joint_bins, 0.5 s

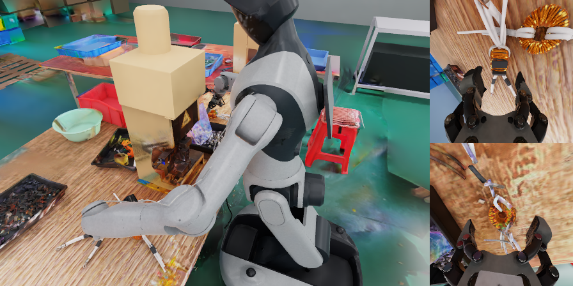R joints -68 -46 87 -66 -47 2 63, 439 -547 59, 34 -9 -94, -26 -97 0, 117. L joints 54 -32 -47 -62 142 -27 44, 454 434 87, 36 -39 -85, -77 39 -51, 65. Camera -109 819 951, 28 -73 -63, -93 -37 1

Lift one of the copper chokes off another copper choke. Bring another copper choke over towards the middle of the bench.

136 120 120 152 121 119 112 161 119 110 135 149 136 134 128 51
